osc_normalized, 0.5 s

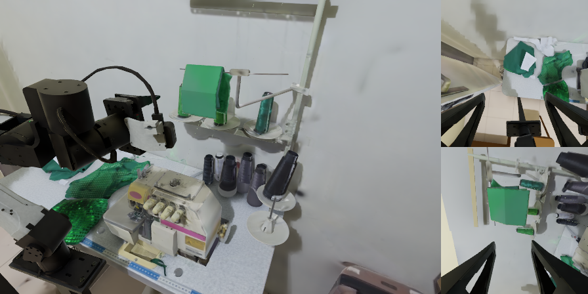R 191 -426 460, 97 -25 -4, -7 -15 -99, 59. L 273 261 416, 49 1 -87, -1 -100 -2, 98. Camera -202 -670 678, 80 21 -56, 28 -96 4

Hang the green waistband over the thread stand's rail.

[0.001, 0.001, -0.002, -0.001, -0.004, -0.006, -0.22, 0.000, 0.000, 0.000, 0.000, 0.000, 0.000, -1.00]
